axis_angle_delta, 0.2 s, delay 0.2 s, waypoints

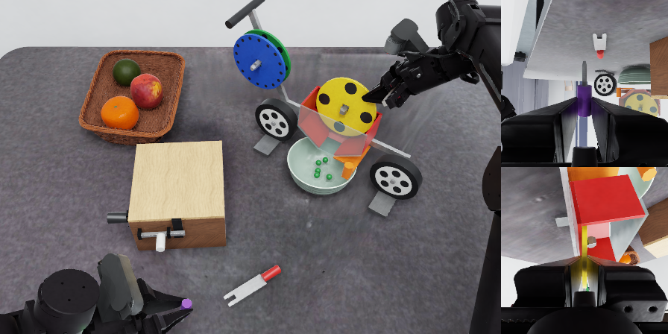R 485 -220 190, 27 63 -73, -82 55 17, 5. L 124 90 107, 39 -80 -46, 90 44 -1, 14. Camera -138 0 753, 63 -1 -78, 0 -100 1

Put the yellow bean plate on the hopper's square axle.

right position: 0.1 -0.1 -0.1; rotation: -0.52 -0.86 0.02 4.6; gripper: 0.0
left position: -0.1 0.0 0.0; rotation: -0.13 0.87 -0.48 0.2; gripper: 0.0
